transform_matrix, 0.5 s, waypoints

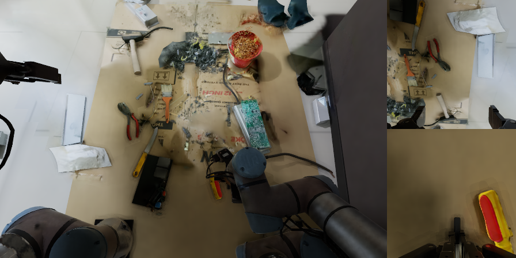R 209 -120 14, 0 0 -100, 4 100 0, 8. L 375 371 420, 46 2 -89, 0 100 2, 88. Camera 100 14 779, 39 1 -92, 1 -100 0
right matrix: -0.999 0.040 0.001 0.209 0.040 0.999 0.000 -0.120 -0.001 0.000 -1.000 0.014; gripper: 0.008
left matrix: -0.886 -0.003 0.464 0.375 0.008 1.000 0.022 0.371 -0.464 0.023 -0.886 0.420; gripper: 0.088

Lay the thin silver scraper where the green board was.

right matrix: -0.999 0.041 0.001 0.209 0.041 0.999 0.000 -0.120 -0.001 0.000 -1.000 0.054; gripper: 0.000
